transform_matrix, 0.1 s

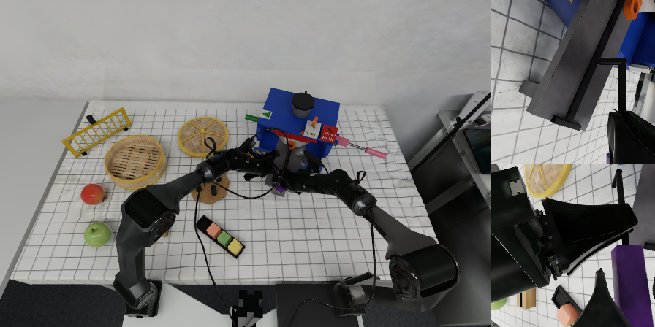R 313 -107 174, 43 58 -69, -4 -75 -66, 40. L 368 -92 160, 29 -66 -69, 24 -65 72, 6. Camera -104 22 910, 55 -2 -84, 0 -100 2
right matrix: 0.903 -0.041 0.428 0.313 -0.309 -0.754 0.580 -0.107 0.299 -0.656 -0.693 0.174; gripper: 0.040
left matrix: 0.927 0.235 0.291 0.368 0.373 -0.647 -0.665 -0.092 0.032 0.725 -0.688 0.160; gripper: 0.006

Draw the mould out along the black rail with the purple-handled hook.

right matrix: 0.903 -0.043 0.428 0.312 -0.312 -0.752 0.581 -0.106 0.297 -0.658 -0.692 0.172
left gripper: 0.000
